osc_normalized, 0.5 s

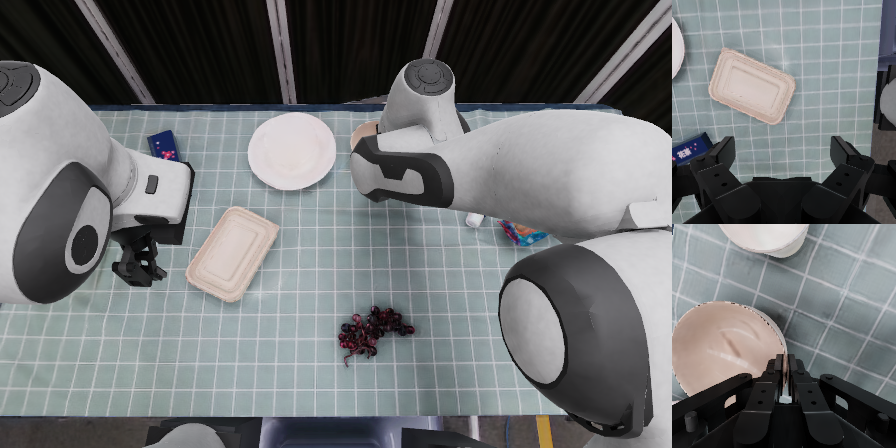R 610 -75 71, 13 7 -99, -90 -41 -15, 5. L 326 257 297, -1 -1 -100, -100 -3 1, 85. Camera 156 1 867, 36 2 -93, 8 -100 0

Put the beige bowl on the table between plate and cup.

[0.001, -0.001, -0.005, 0.000, 0.000, 0.000, 1.00, 0.000, 0.000, 0.000, 0.000, 0.000, 0.000, -1.00]
